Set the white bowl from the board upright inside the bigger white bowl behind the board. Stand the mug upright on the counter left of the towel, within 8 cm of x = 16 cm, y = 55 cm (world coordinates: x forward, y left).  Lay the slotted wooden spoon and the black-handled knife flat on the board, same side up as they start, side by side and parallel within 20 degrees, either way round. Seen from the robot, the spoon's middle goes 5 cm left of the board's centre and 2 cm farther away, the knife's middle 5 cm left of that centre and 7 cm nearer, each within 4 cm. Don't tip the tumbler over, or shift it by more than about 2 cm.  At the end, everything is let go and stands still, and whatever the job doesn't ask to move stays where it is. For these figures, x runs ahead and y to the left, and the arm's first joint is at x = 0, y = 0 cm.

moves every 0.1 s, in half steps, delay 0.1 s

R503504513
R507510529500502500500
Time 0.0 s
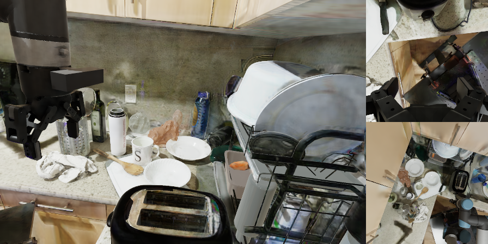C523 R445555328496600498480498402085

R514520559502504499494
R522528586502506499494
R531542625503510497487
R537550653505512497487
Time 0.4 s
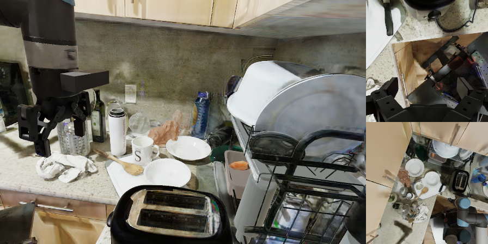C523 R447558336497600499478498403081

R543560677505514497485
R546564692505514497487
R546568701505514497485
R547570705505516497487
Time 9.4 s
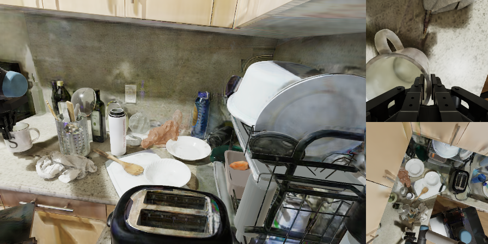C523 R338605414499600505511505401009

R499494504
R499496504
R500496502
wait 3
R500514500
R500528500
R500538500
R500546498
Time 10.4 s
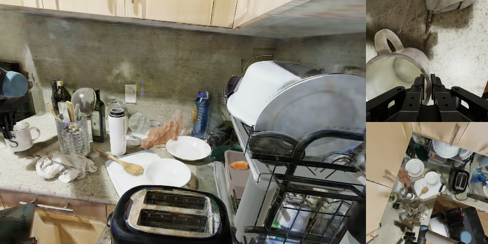C523 R337606415499600507511507401009

R501540496
R501530496
R501520494
R501514494
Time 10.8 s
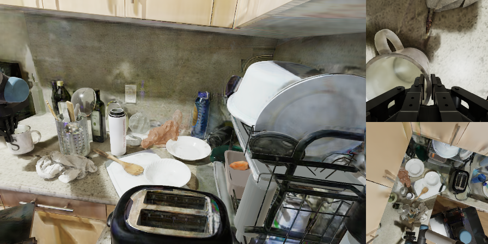C523 R337609416499600507511507401009

R501512494
R501510494
R501508494
R501506496
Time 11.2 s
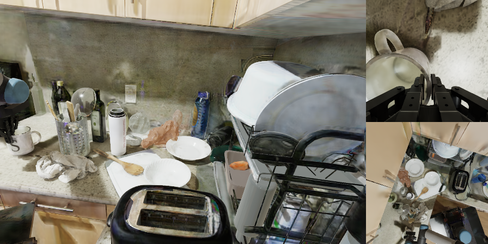C523 R337610415499600506511506401009

R500504498
hold
hold
R500502500498500500529
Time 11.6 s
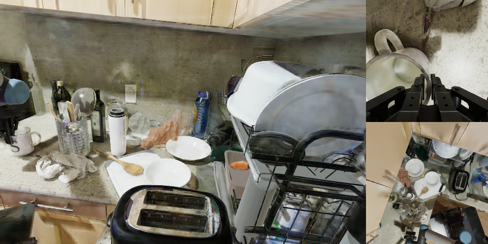C523 R338611415499600506511506401009

R500502500498500500529
R500502500498500500529
R500500498498500500529
R500500500500500500522
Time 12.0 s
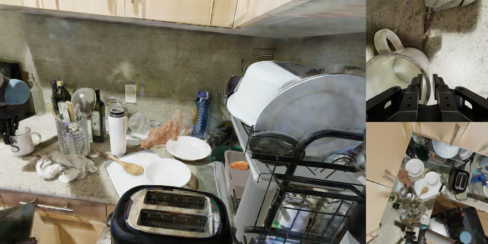C523 R338611415499600506511506401024

R500498500500500500508
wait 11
R500482502
R500468502
R500432498
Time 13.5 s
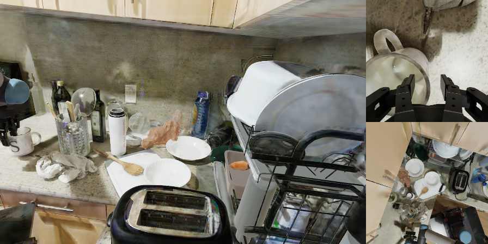C523 R338610415499600506511506401039

R503402497
R533398459503508497500
R563404421507514496500
R595430381510522494500
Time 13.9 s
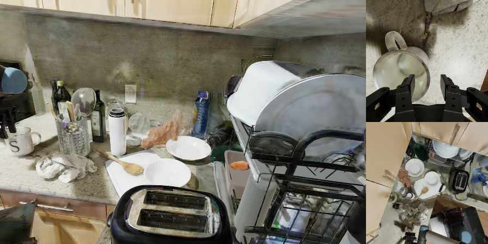C523 R339599413500600507509507401039

R617454351512528493500
R634474339512532493500
R646486334515536491500
R663496346516540492500
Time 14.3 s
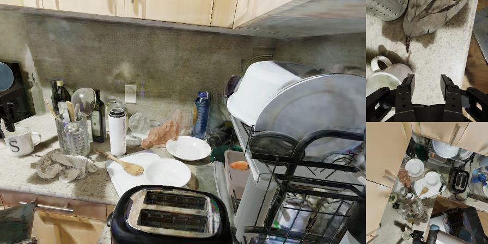C523 R354592396504599512498512401039

R676502360519546490500
R691506386521550489500
R702510405522554487500
R713514430524558485500
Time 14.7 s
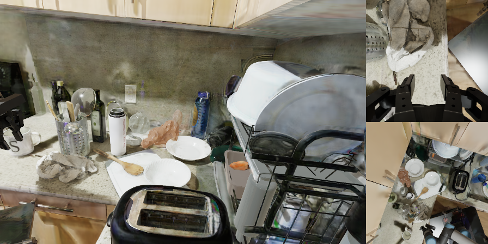C523 R376592380511598519480521404039

R718516448524560485500
R722518468526562486500
R725520481526562486500
R726520493526562486500
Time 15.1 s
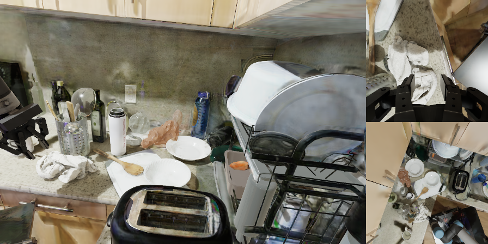C523 R399593376521595525461531413039

R728522502526564486500
R727526508526562486495
R728528512526562486495
R725534516526560488494
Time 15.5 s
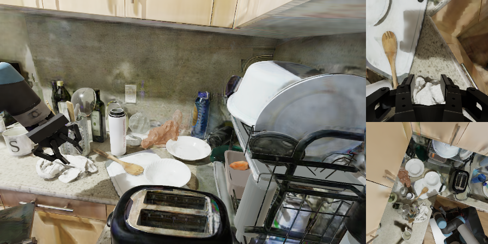C523 R430595376535589528441545433039

R724536518526558488490
R710542518521550489500
R694548516519544490500
R663552515514532493500
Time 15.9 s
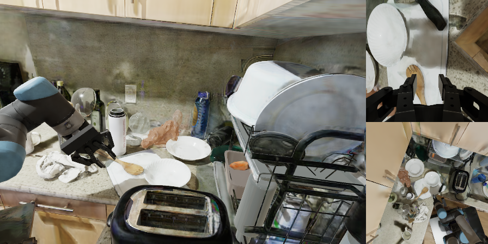C523 R453598379545585528431553451031

R638554515509522496500
R604550513505514497500
R576544510502508499500
R548532508
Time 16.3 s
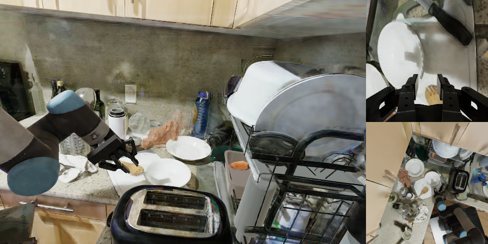C523 R471603381551582527428557461029

R528522505
R514514501
R506510499
R502508500
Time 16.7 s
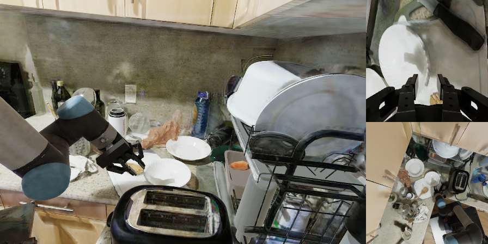C523 R475606381551582526428558462029

R500506500
R500504500
hold
hold
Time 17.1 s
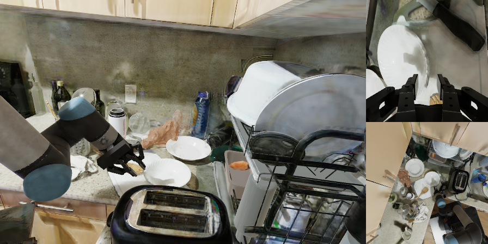C523 R476607381551582526427557462029

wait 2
R505508503
R511518507
R523538514
R536556519
R540564522
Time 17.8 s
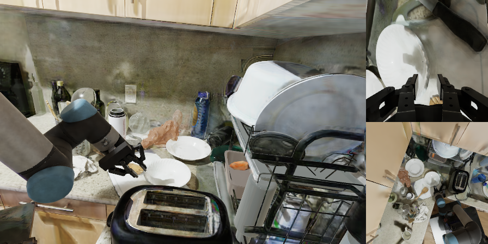C523 R477609382551582526427557462029

R542566523
R536558519
R529548515
R520532509
